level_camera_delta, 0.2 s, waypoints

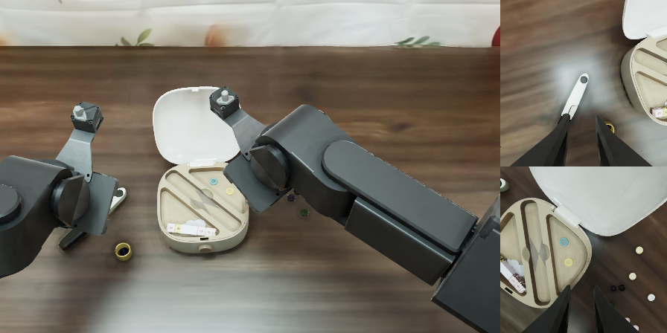R 5 698 404, -26 93 26, 73 1 68, 23. L -193 696 376, 11 90 41, 96 0 -26, 27. Camera 770, 0 85 52, 100 0 0

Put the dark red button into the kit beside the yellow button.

R537488500498507498502 L500500500500500500501
